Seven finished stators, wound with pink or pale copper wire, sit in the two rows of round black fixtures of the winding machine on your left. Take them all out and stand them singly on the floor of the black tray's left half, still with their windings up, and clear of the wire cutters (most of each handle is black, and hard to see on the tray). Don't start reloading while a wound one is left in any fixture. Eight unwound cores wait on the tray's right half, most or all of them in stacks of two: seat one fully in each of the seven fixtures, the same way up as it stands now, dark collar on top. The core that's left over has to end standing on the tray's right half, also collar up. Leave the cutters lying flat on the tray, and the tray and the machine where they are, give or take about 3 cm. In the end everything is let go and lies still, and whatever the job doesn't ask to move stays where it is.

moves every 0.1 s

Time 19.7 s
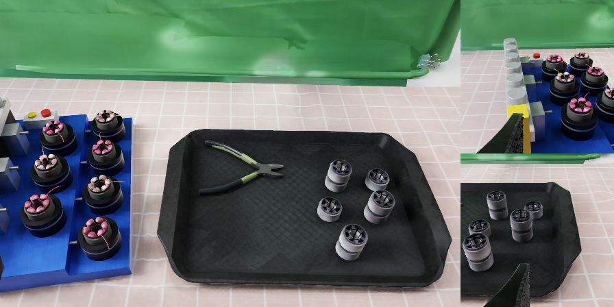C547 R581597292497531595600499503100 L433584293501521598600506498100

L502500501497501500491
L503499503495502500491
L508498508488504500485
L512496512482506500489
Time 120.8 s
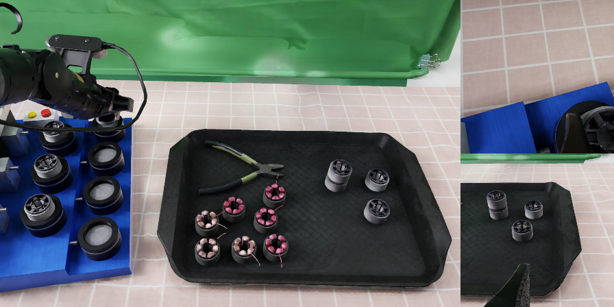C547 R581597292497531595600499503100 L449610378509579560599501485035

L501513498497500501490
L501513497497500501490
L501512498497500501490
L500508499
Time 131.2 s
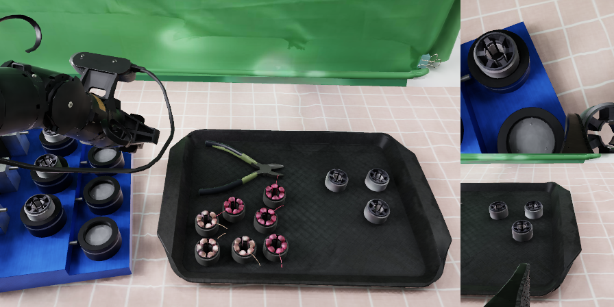C547 R581597292497531595600499503100 L461606358513582555597501474035

L455509505502491499490
L474512503502495499490
L487513502502498500490
L495509502
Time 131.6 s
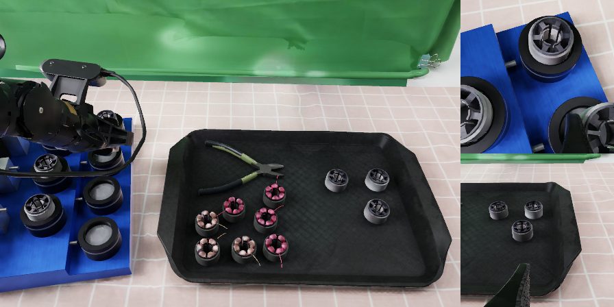C547 R581597292497531595600499503100 L453608359511581557598501479035

L496507502
L496506501
L496505501
L496505501
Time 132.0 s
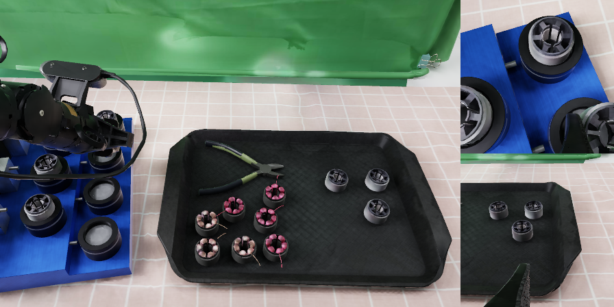C547 R581597292497531595600499503100 L453609359511581558598501479035

L497505501
L497504501
L498503500
L499501500
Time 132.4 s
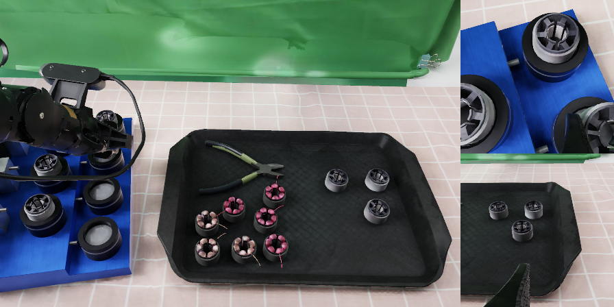C547 R581597292497531595600499503100 L452610359511581558598501480035

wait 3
L499503500
L498506500498500500490
L498509499
L499510499497500500490
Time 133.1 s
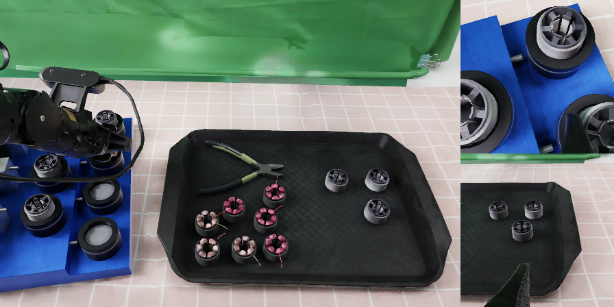C547 R581597292497531595600499503100 L452612359510582556598501480035

L500510498497500500490
L500510498
L500506500
L500504500
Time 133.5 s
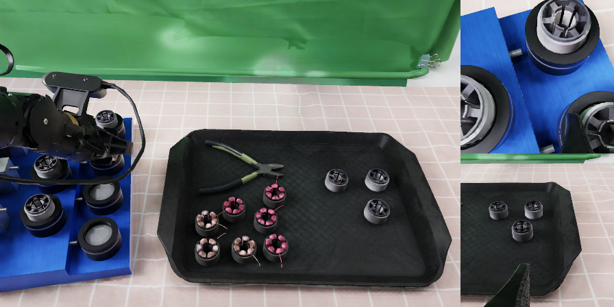C547 R581597292497531595600499503100 L452614359510583555598501480035

L500502500
hold
hold
hold
L500500500499500500514
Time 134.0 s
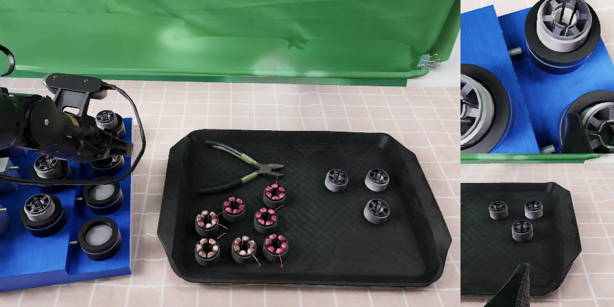C547 R581597292497531595600499503100 L452615359510583555598501480037

L500500500499500500512
L499491500499500500508
L500483499
L515471496499505500500
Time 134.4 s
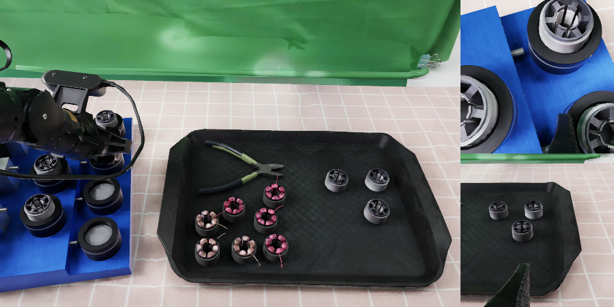C547 R581597292497531595600499503100 L451613359510584554598501480046

L530460493500509500500
L556467489501513500500
L577479484501516500500
L588491480500518500500
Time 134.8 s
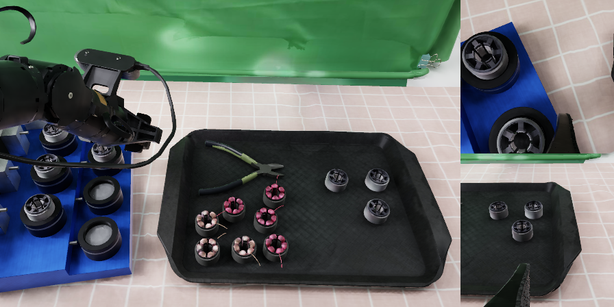C547 R581597292497531595600499503100 L469604357518583552594500467046

L589495480500518500500
L588500480500517501500
L587504480499517501500
L587506480499517501500
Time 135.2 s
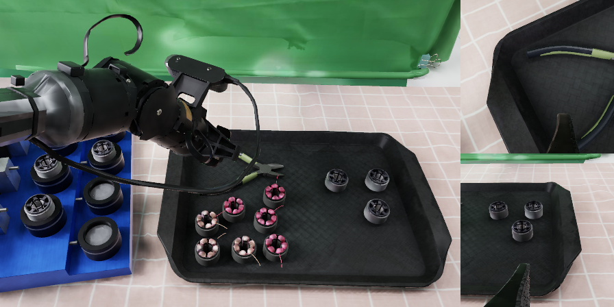C547 R581597292497531595600499503100 L498604351528583548586501448046

L586506480499517501500
L587507479499517501500
L587509479500517502500
L586510479500517502500
